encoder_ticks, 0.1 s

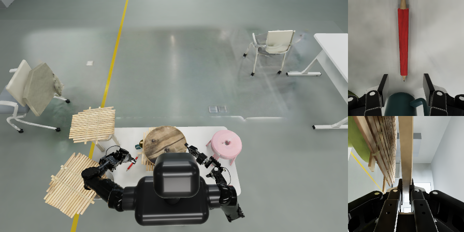R joints -11 -10 77 96 -76 29 15, 359 -111 298, 72 70 1, 0 0 100, 11. L joints -39 41 -15 -70 115 -31 -7, 344 309 59, 23 -17 -96, 56 83 -2, 51. Camera -95 5 1431, 52 -3 -85, -2 -100 2
1923,1929,2924,3138,1178,2377,2216,11,1608,2510,1881,1248,3358,1696,1973,51

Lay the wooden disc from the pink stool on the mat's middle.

1940,1930,2916,3134,1184,2387,2200,0,1610,2500,1888,1249,3368,1695,1983,51
